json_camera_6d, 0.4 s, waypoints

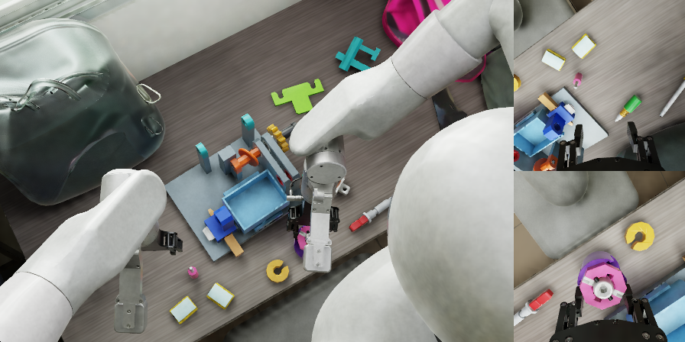R 100 108 1172, -1 55 84, -100 -1 0, 49. L -170 127 1048, 0 32 95, -100 0 0, 56. Camera 1220, 0 -32 -95
{"right": {"position": [0.100, 0.108, 1.172], "rotation": [-0.003, 0.835, -0.550, -1.000, -0.006, -0.004], "gripper": 0.049}, "left": {"position": [-0.170, 0.127, 1.048], "rotation": [-0.001, 0.948, -0.319, -1.000, -0.001, 0.000], "gripper": 0.056}}

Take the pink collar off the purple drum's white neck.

{"right": {"position": [0.099, 0.110, 1.170], "rotation": [0.288, 0.790, -0.542, -0.955, 0.281, -0.098], "gripper": 0.009}, "left": {"position": [-0.170, 0.127, 1.048], "rotation": [-0.001, 0.948, -0.319, -1.000, -0.001, 0.000], "gripper": 0.056}}
